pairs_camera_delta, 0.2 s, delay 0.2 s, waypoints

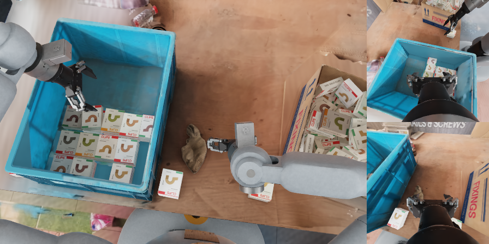R 140 47 1045, -6 -18 98, 100 -7 5, 102. L -250 -79 950, 38 28 88, 10 93 -34, 102. Camera 1177, 0 -34 -94

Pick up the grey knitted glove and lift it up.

R: position x=-19 y=+10 z=+15 rotation rx=-2.0 ry=+0.9 rz=+0.8 | L: position x=-1 y=+0 z=+0 rotation rx=-0.1 ry=+0.1 rz=-0.5
